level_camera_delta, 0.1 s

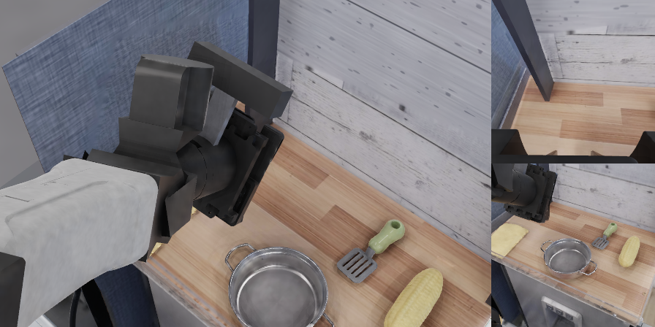R -13 547 405, 43 61 67, 80 8 -59, 38. Camera 613, 0 78 62, 100 0 0

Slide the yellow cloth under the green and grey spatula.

R443511508497499502499
